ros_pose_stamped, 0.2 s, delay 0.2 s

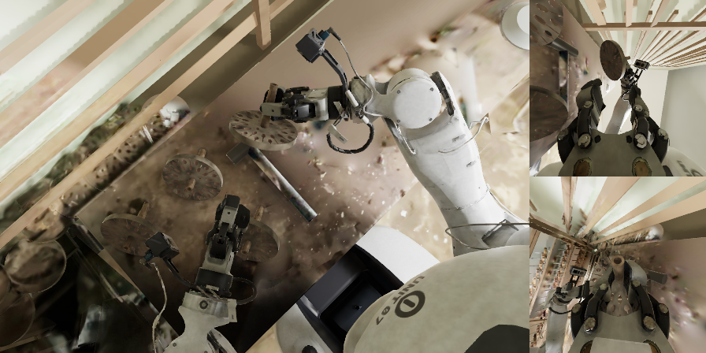R 460 -94 199, 70 68 -23, 33 -58 -75, 15. L 367 67 207, 56 -82 -11, 6 -9 99, 45. Camera 255 58 849, 17 -10 -98, -68 -73 -5
right_pose: {position: {x: 0.4596, y: -0.0939, z: 0.1991}, orientation: {x: -0.782, y: 0.038, z: -0.423, w: 0.456}}
right_gripper: {position: 0.0153}
left_pose: {position: {x: 0.3668, y: 0.0674, z: 0.2065}, orientation: {x: 0.711, y: 0.220, z: 0.201, w: 0.637}}
left_gripper: {position: 0.0446}

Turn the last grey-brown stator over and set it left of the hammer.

right_pose: {position: {x: 0.4603, y: -0.0742, z: 0.2147}, orientation: {x: -0.749, y: 0.098, z: -0.331, w: 0.566}}
right_gripper: {position: 0.0000}
left_pose: {position: {x: 0.3786, y: 0.0510, z: 0.2087}, orientation: {x: 0.683, y: 0.220, z: 0.214, w: 0.663}}
left_gripper: {position: 0.0453}
